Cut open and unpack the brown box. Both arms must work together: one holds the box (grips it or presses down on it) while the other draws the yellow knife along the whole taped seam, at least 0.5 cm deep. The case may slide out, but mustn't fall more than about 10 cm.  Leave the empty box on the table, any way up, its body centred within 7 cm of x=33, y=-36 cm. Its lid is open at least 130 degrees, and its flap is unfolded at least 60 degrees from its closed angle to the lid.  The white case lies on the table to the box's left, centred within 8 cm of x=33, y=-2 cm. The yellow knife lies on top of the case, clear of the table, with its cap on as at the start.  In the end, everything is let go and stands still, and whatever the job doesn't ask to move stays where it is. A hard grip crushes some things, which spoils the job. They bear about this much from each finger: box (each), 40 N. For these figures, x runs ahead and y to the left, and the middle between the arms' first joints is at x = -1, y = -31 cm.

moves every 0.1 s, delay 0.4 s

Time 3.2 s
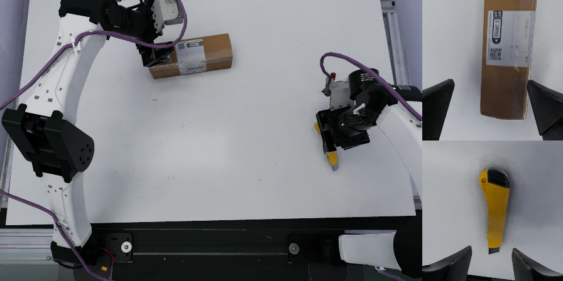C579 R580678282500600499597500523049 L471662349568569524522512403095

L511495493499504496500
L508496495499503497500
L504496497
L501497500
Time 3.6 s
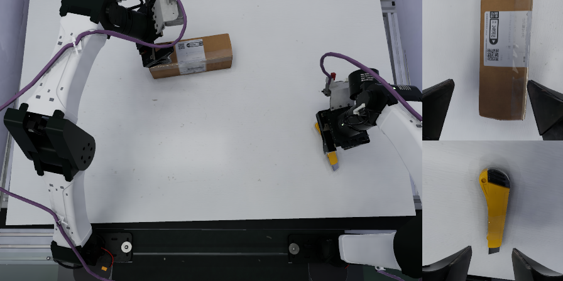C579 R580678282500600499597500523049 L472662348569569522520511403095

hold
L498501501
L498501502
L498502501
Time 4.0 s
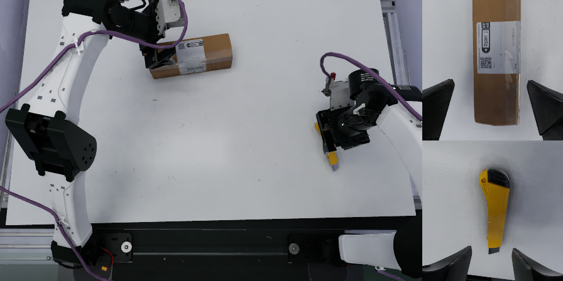C579 R580678282500600499597500523048 L474660346572567519517510402095

L498502501
L498502501
L498502501
L498502501
L498502501
L498502501
L499502501
L499502501
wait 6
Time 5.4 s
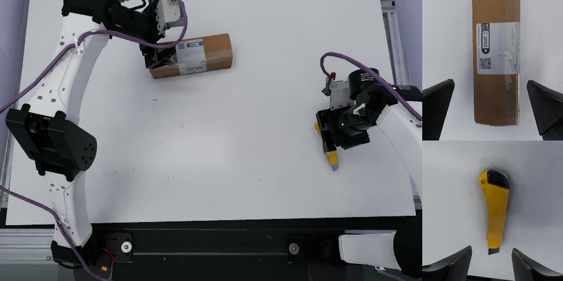C579 R580678282500600500597500523048 L474660346572567519517509402095

R502505500500502500500 L500505500499500501500
R504509500500505500500 L500511499497499501500
R504512500499505500500 L499516499496499501500
R503516497498504500500 L499518500496499501500
R500518495497502500500 L499518500496499502500
R499518493 L500519499496499501500
R499518493 L499518500496499501500
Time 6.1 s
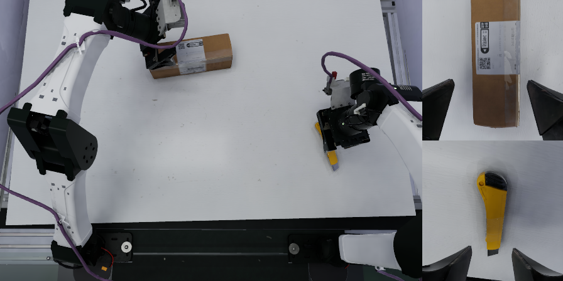C579 R581678283500600501598499521048 L474662346572567518516508402095

R499518493 L498516500496499501500
R499515493 L499516499496499501500
R499512492 L499514499497499501500
R499508493 L499510499498499501500
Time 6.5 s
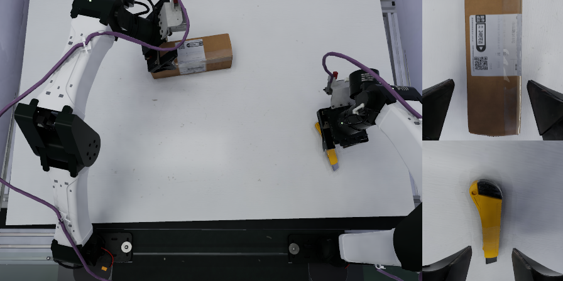C579 R581681284500600501598499519048 L474668346572568515516504401095

R499507492 L499507499
R499507491 L499510498497499501500
R499507491 L499513497497499501500
R499506492 L498511497497499501500
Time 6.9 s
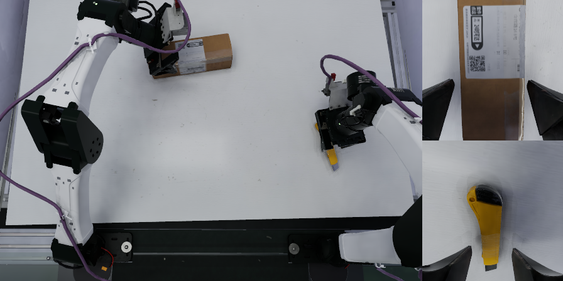C579 R581684284500600502598499519048 L474673346571569513516501401095

R500504495 L498508497497499501500
R500502498 L499506498
L499506498
L499504498
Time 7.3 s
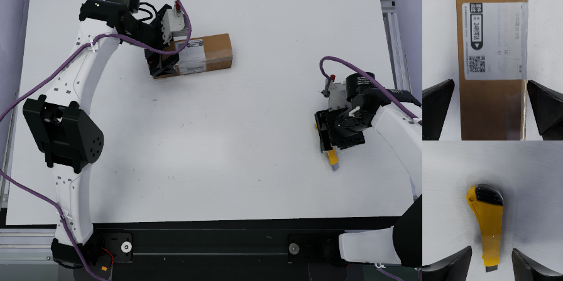C579 R581685283500600500598500519048 L474674346571569512516501401095

L499501498
L499499498
L499499498
L499499499
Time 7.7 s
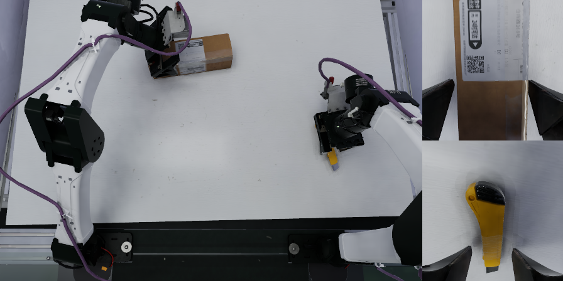C579 R581685282500600499598500519048 L474676346571570511516499401095

L499499499
L499499499
hold
L500498500
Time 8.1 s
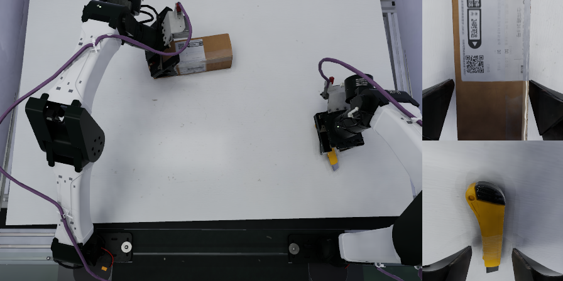C579 R581686282500600499598500519048 L474677346571570511517499401095

L500498500
L500498500
L500498501
L501498500
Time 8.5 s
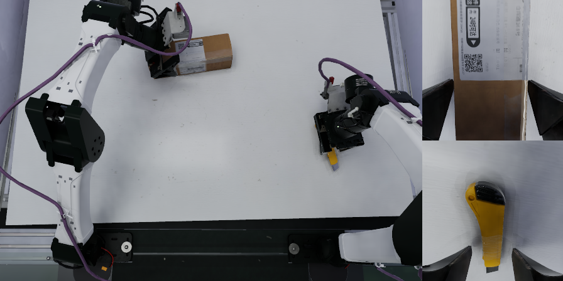C579 R581686282500600499598500519048 L474677345570570511517498402095

L501498501
L500498501
L500498501
L500498501
L501498500
hold
L500498501
L500498501
L500498501
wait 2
R500502499500500500495 L500499500501500500491
R500505498500500500495 L500499500500500500491
R500505498 L500499500500500500482
R501504499 L500499500500500500482
R500503499 L500499500500500500482
R500503498 L500499500501500500489
R500503498 L500499501501500500492
R500503498 L500499501501500500492
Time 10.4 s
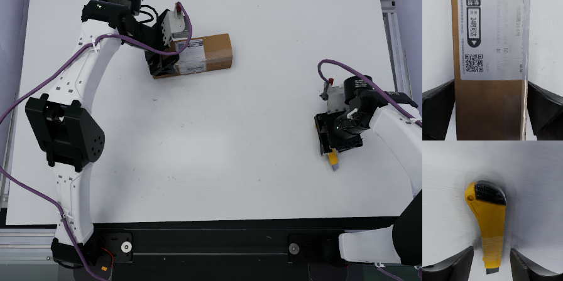C579 R581686281500600499598500519044 L474677345570570511517498402078

R500503498 L500499501501500500492
R500503498
R500503498
R500503498
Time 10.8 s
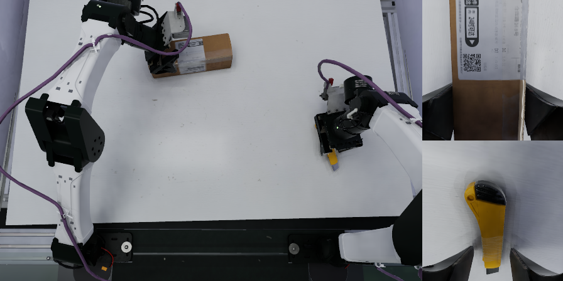C579 R581686281500600499598500519044 L474677345570570511517498402071

R500501499500500501495 L500496501
R500500500500500501495 L500492501
R500500500500500501491 L492483494501495500490
R499500500500500501491 L484475487502490500490
R499500500501500501491 L476472478502485500490
R499500500501500501491 L471470477504483499490
R496485501504497503491 L470472486507482498490
R493470502507494504491 L471477492508482497490
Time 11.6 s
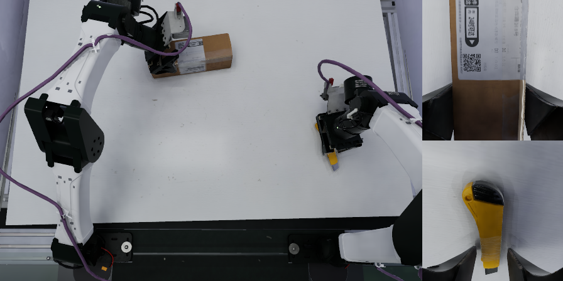C579 R581686281501600499598499519035 L474676344570571511518498402071

R492465502508494505491 L479483498508486497490
R486455504513491507495 L480487496507487497490
R480451506515488508495 L480487494506487497490
R479456507515488508495 L481487494506488498490
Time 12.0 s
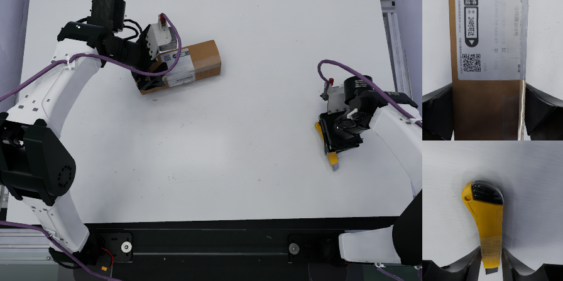C579 R581686281501600499598499519023 L465671332566573520533496406071

R472457508516486508506 L478485493506487498490
R466457510517485509500 L478484493507487498490
R468462511515486508500 L480487493506488498490
R464461512517486509500 L478489491506487498490
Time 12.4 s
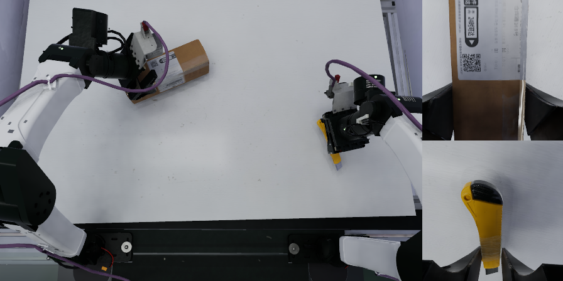C579 R579677281497600509597501523022 L458670326562572530545498411071

R461461514518486509500 L477489492506487498490
R464464514518487509500 L480491493506488498490
R459463516520487510500 L477490492506488498490
R457463519522487510500 L477490492506487499490
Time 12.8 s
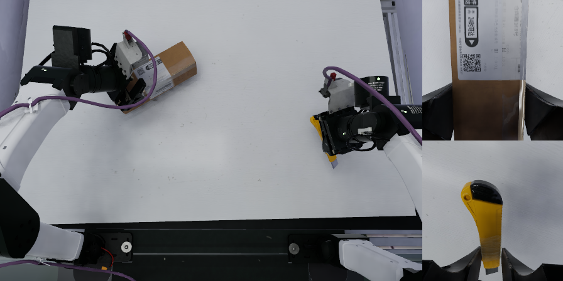C579 R571668282490598519594504534022 L451668321558571539556500417071

R460466519520488510500 L479492493505488499490
R456467519521488511500 L477492492505487499490
R455468519521489511500 L476493491506487499490
R458470517519490511500 L478495492505489499490
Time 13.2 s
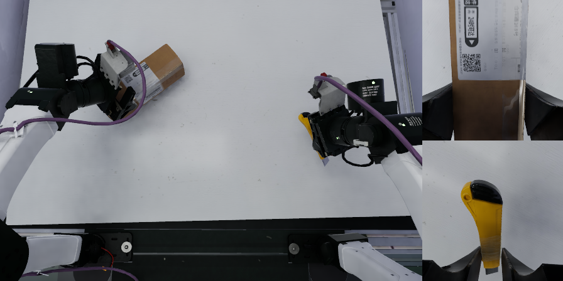C579 R562662283481594528589504545022 L444667314553570547565501424071

R454471516520489512500 L476495490505488499490
R453472516520489512500 L476494491506487499490
R457474514519490511500 L478496492505488499490
R453472515520489512500 L477496490505488499490
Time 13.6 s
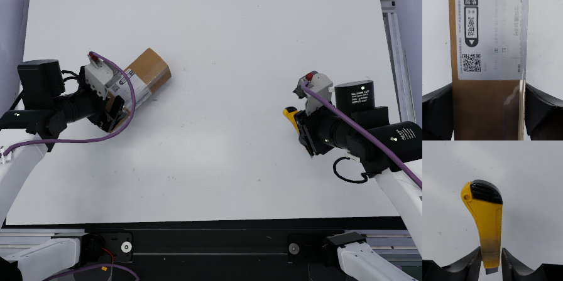C579 R551656286472588538583502556022 L437667308547570554574502433071

R451470517522489513500 L476495491505487499490
R455471516520490512500 L478497492505489500490
R452469517521489513500 L476498490504488500490
R451467518523489514500 L475498490505488500490
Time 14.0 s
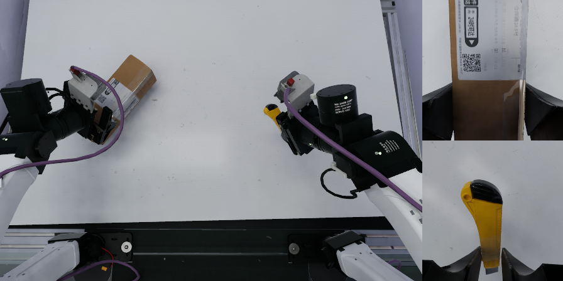C579 R540653287463581545577500564022 L430667302540569560582503442071

R455469517521490513500 L477500491504489500490
R451470516522489513500 L476503490504488500490
R449468518523488514500 L477506491504488500490
R453470518521489513500 L479507492504489500490
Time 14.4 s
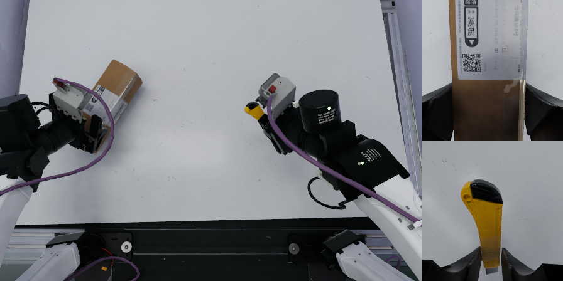C579 R529651290453573550570496571022 L424667296533567566588504452071

R451472518521488513500 L485508498502492499490
R449471518522487513500 L492506506500496499490
R452472515522488512500 L495505511
R448471514523486512500 L496508510498499499490
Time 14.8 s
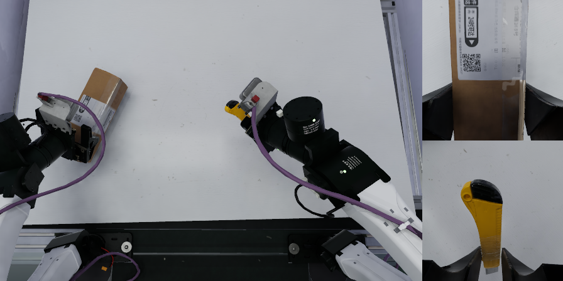C579 R517648292442561554563491577022 L417669290525567570593504464071

R447469514524486513500 L496509510498499499490
R452468514523487513500 L496507510
R449468513524486513500 L496505510499500499490
R448467512525485514500 L497503511
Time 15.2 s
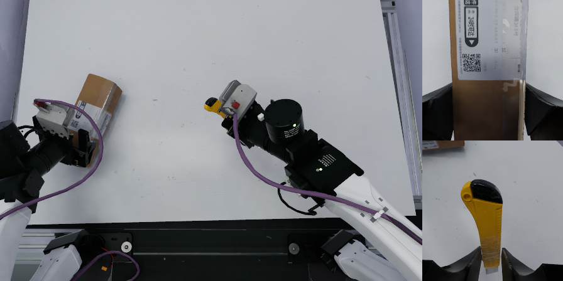C579 R506648295434551555557486581022 L415672288522568570595503468071

R451466511523486513500 L497503511500500499490
R449466510524486514500 L496501511
R447462511525485515500 L496499512
R450458511525486516500 L496498512
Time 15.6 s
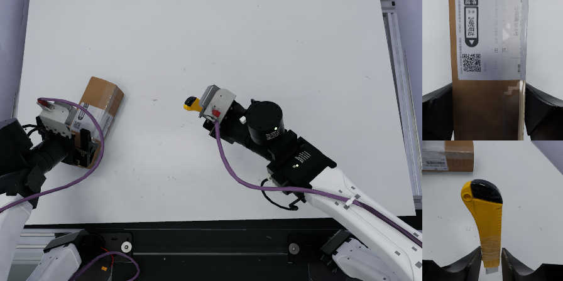C579 R494648298426540554549478584022 L415675287523571567595500468071

R447456511526486516500 L496498511
R448450511526486517500 L497498511
R449447511527486518500 L497498511
R460448507523489516500 L497498511
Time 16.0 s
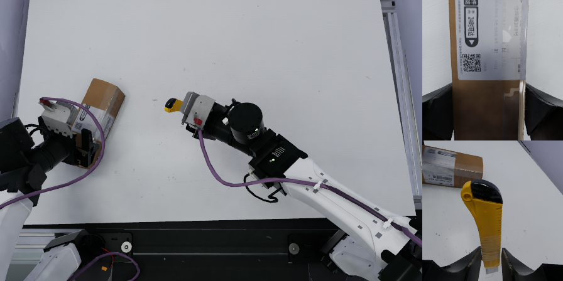C579 R483651300418531549541471586022 L415676287523572566595499468071

R467452505521490514500 L497497510
R470454504519491513500 L498496507
R469455504519491513500 L498496505
R471460503517492512500 L499497503
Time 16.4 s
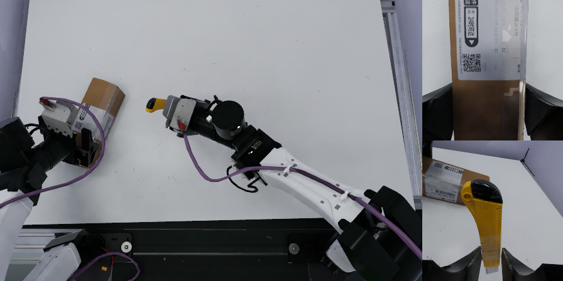C579 R472652303412520543535463586022 L415677288523571566595499468071

R475462501516492511500 L499497502
R477461501515493511500 L500497502
R478460501515493511500 L501498501
R478460501515494511500 L501498501
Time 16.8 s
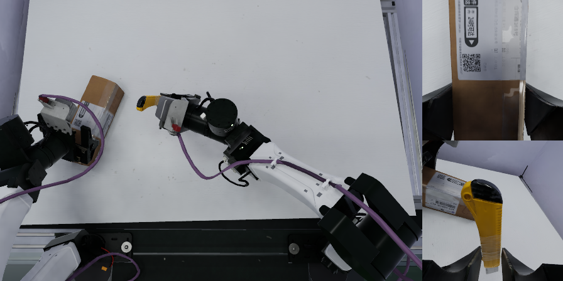C579 R466650305409512540532458585022 L414677289523571567595499468071

R478462500515494511500
R481462499514495510500
R484462498512495509500
R487461498511496509500
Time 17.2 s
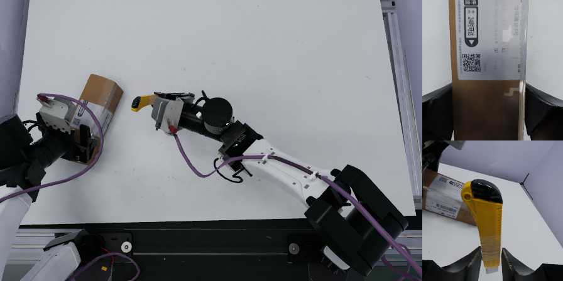C579 R463651306407508537530455584022 L414676290523570567595500469071

R488460499511496509500
R489461499511497509500
R489462499511497508500
R490465499510497508500
